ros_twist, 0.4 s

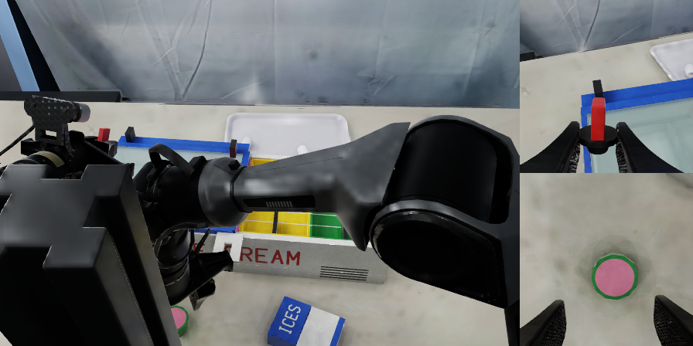R 169 79 68, 11 9 -99, 44 -90 -3, 59. L 402 215 145, 90 -16 -40, -21 -97 -10, 25. Camera -157 -48 592, 75 2 -66, 3 -100 0

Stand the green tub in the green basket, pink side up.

right_twist: {linear: {x: -0.004, y: 0.028, z: -0.012}, angular: {x: -0.01, y: 0.04, z: 0.02}}
right_gripper: {position: 0.060}
left_twist: {linear: {x: 0.000, y: 0.000, z: 0.000}, angular: {x: 0.00, y: 0.00, z: 0.00}}
left_gripper: {position: 0.014}
